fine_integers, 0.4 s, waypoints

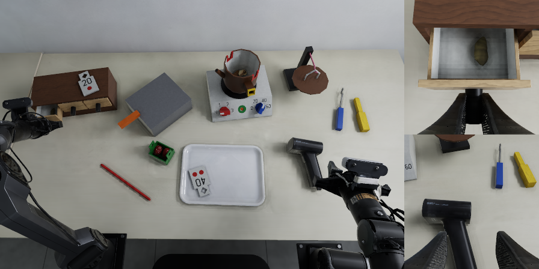R 224 -325 176, 78 -7 -62, -10 -100 0, 45. L 373 553 68, 54 9 -84, 18 -98 1, 15. Camera 0 -1 855, 41 5 -91, 5 -100 -3
22448,-32479,17645,27868,-1395,13568,4535,37305,55281,6754,-29582,-2693,-8823,1499

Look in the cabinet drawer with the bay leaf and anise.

22409,-32525,17560,27842,-1420,13596,4542,41253,56065,6657,-29637,-2792,-8711,1066
